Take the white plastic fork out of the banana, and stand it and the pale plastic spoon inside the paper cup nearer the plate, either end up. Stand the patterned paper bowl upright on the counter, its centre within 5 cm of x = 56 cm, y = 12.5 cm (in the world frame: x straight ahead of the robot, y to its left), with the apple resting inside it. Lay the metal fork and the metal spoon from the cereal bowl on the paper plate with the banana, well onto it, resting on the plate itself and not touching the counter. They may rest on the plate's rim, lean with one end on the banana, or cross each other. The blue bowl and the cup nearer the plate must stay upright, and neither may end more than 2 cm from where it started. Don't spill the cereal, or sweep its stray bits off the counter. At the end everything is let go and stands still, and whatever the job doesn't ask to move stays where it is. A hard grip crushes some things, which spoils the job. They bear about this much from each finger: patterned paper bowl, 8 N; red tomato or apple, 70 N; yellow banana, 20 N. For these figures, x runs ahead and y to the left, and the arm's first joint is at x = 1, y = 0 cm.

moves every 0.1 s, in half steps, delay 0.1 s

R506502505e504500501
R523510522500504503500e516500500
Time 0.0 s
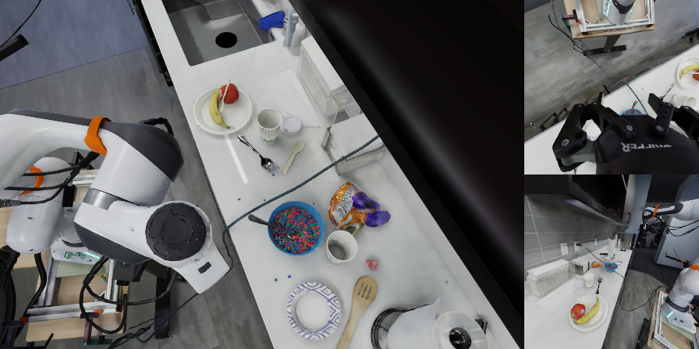C564 R451677296481596520512483598089e353617323

R548522549500510503500e534502503
R578538585500518506500e556504505
R604554618502526507500e577508511
R621568648502530513500e598512515
R627580671503536515500e614520521
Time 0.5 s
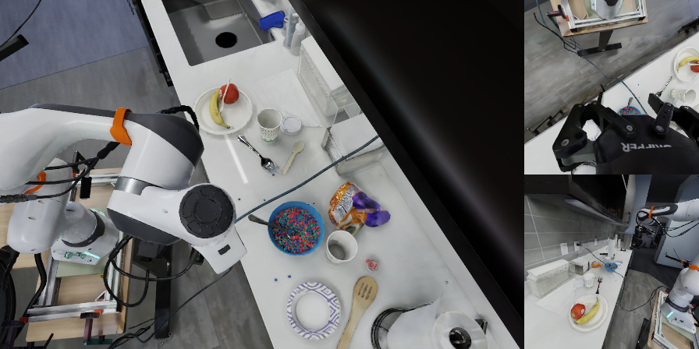C564 R460683309480596522520482596089e359617324

R627592693503540518500e623528526
R619602709505544522500e626536531
R606608721505546525500e625542538
R589612728505548528500e623550547
R571610728505548531500e616556552
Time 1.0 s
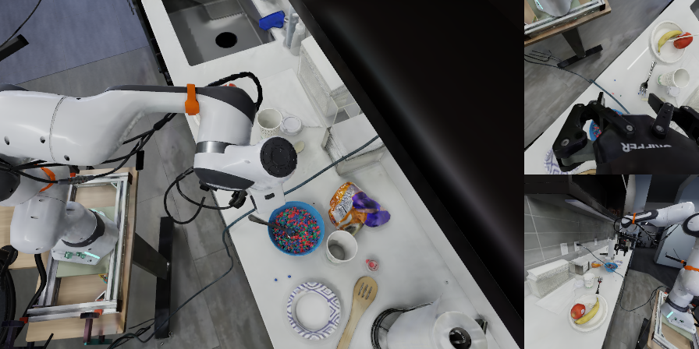C564 R480702348475592530545484588089e379622330

R552608720504546532500e605558553
R536600704503544534500e593560551
R523588683502540531500e580558548
R515572655501536527500e566552543
R511554623499530523500e550542534
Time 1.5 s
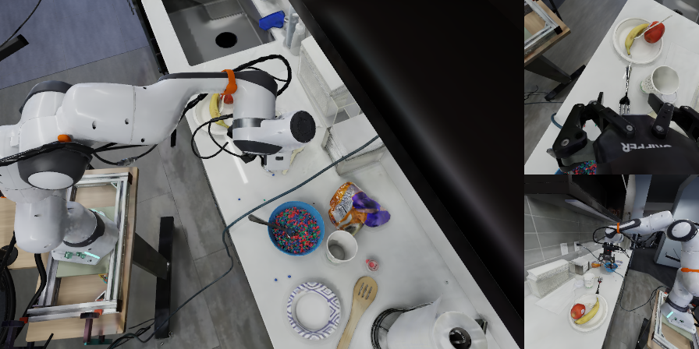C564 R485723389466585540568493573089e395631339

R509532582500522516500e535530524
R511512546499516510500e521520513
R513498522500510506500
R512490510503508503500
R509490508503506503500
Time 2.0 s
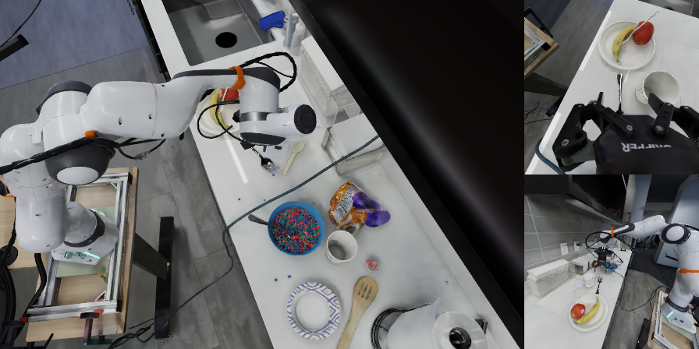C564 R485730401463583542575500566089e401636343

R508492506503506503500
R506494505
R505494504
R502498504
hold
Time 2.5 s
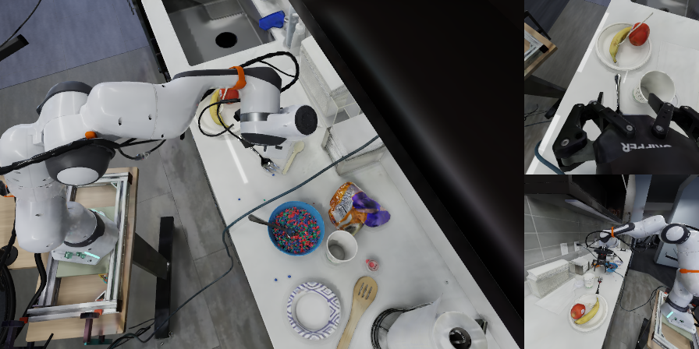C564 R487729402464582544576499564089e401636343

hold
hold
hold
hold
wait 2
R498510496500500500460
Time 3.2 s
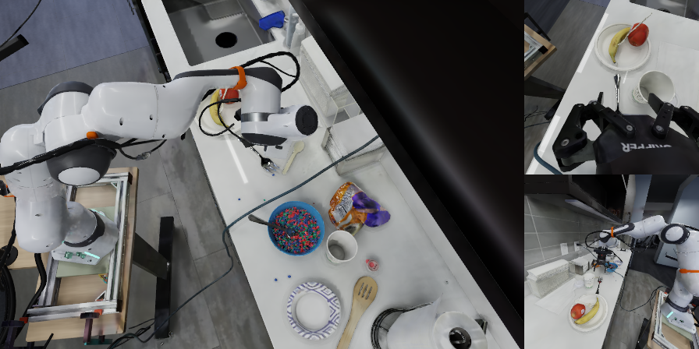C564 R487729402463582545577499564089e401636343

R497520492500500500460
R495532490500500500460
R493540489498500499460
R493544489498500499460
R493546489500500497470
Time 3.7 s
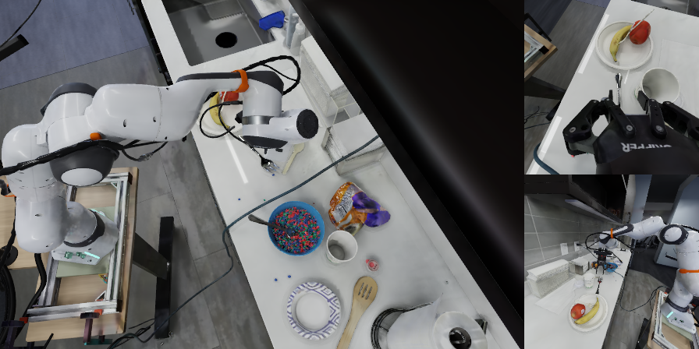C564 R486732401462581544577501564049e402637343

R496550489501498496481
R496554489501498493491
R500572494501498493500
R500588500501498493500
R500578503502498494500
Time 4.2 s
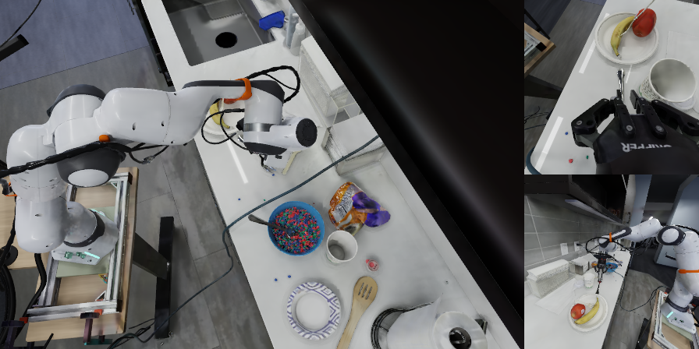C564 R486741400462581544578503563025e405639343

R500584506502498494500
R503588508502496494500
R503580505501496493500
R502570504501496493500
R503556503502496491500
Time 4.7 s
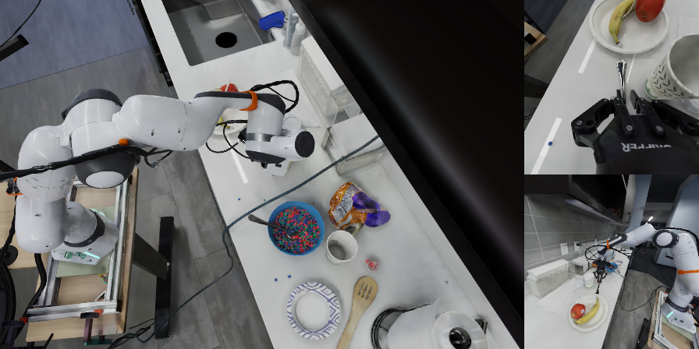C564 R486756401461581544578503563025e409644345

R503544500502498491500
R503528500502498491500
R501518498501496493500
R501510498501496493500
R500508497501496493500
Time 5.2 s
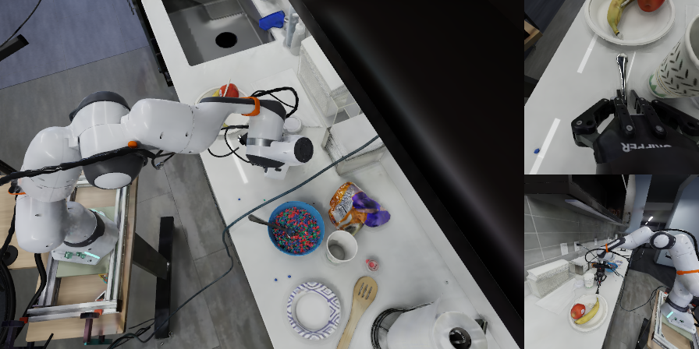C564 R486761402461581545578503563025e411647345

R500510497501496493476
R500510497501496493476
R498510499500498494480
R495510496498498496490
R495510496498498496492
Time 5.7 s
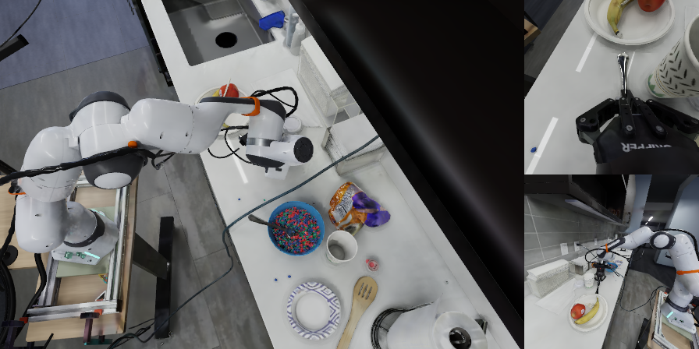C564 R487762402462581545577501564009e411647346

R495510496498500496492
R494492495497500497492
R494474495
R494446495
R494416495
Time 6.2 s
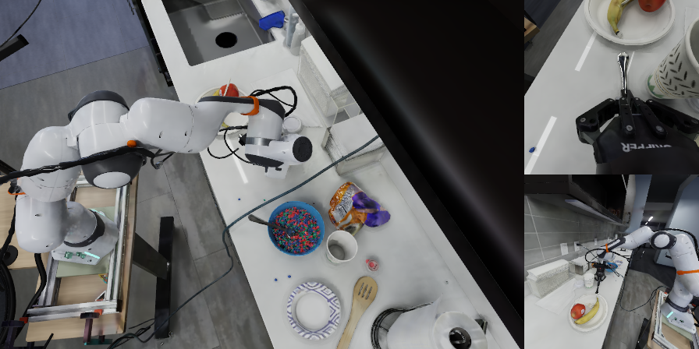C564 R487761402463581545577499564009e411646346

R494404492
R488404490
R485428487496502505492
R483454486495502506492
R483474486494502508492
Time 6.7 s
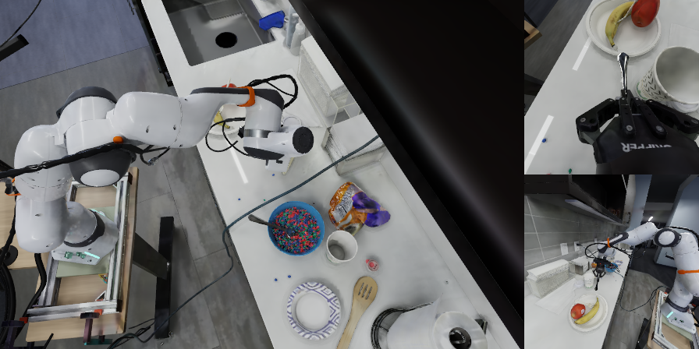C564 R489750403466582546576496564009e407642345

R483482486494502508492
R485484487494502508492
R486482488495502506492
R491482489495500506492
R494484492
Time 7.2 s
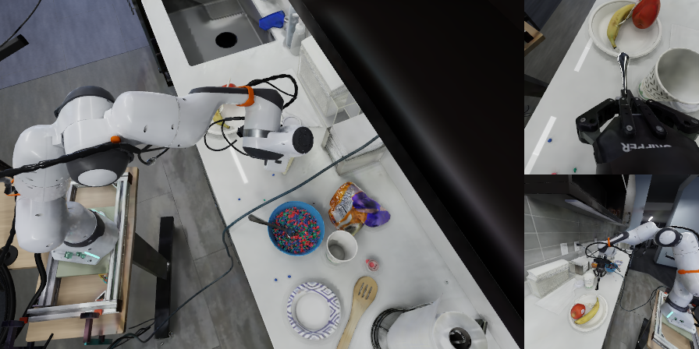C564 R487749402464581546577498564009e407641344

R498488496
R501496498
R503500503
R503504503
R503504503
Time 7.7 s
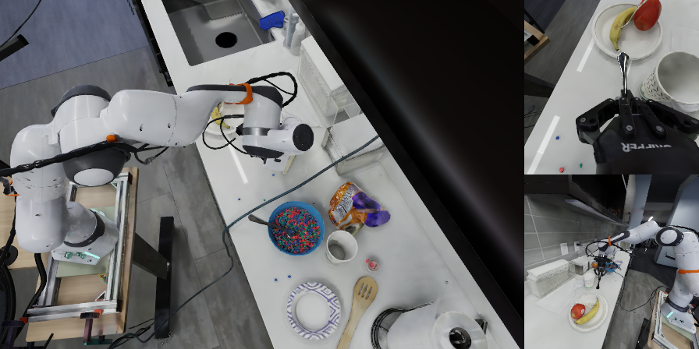C564 R486747401463582544577500564009e406640344

R504504501
R504504501
R504504501
R504504501
R504504501
R504504501
R504502501
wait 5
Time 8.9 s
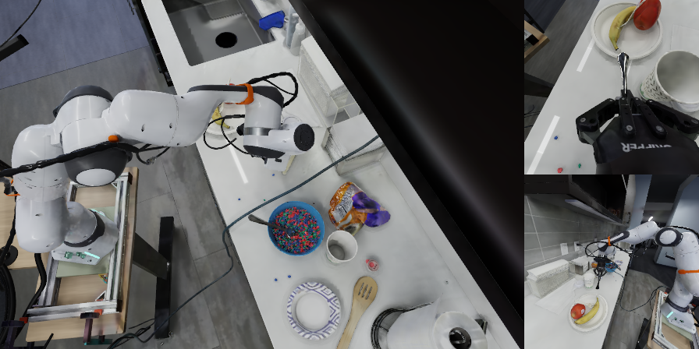C564 R487747401463582544577500564009e406641345

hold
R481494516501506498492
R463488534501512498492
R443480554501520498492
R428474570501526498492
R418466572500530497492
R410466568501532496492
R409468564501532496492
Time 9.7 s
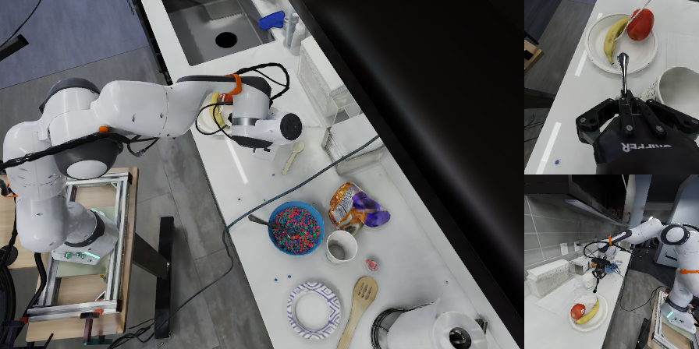C564 R480745412466582547582502557008e400636346

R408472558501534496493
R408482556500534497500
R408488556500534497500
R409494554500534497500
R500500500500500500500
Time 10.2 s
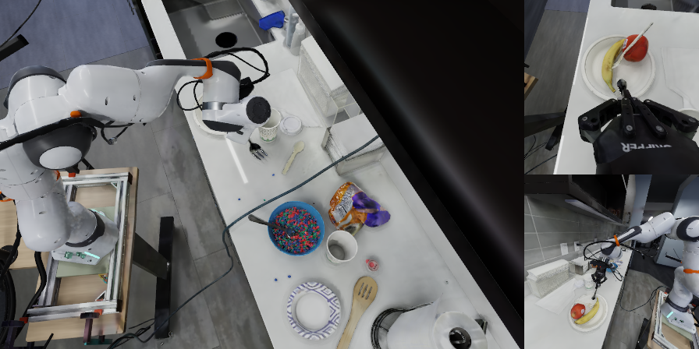C564 R466741426475582552591501542001e389629347

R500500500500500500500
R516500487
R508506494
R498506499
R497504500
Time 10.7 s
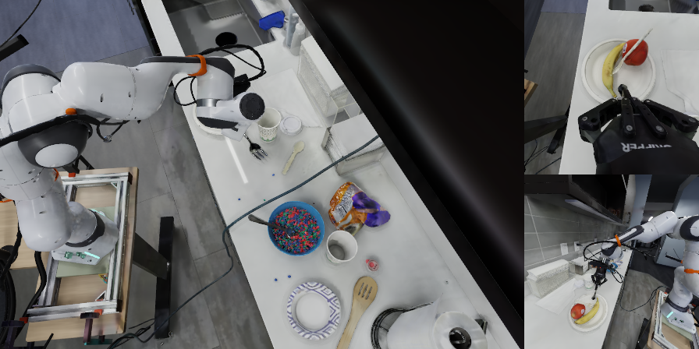C564 R465741428476582552591501541001e388628348

hold
hold
R503506497494498495528
R505508494488496490528
R512512489477494481524
R518514489468496473514
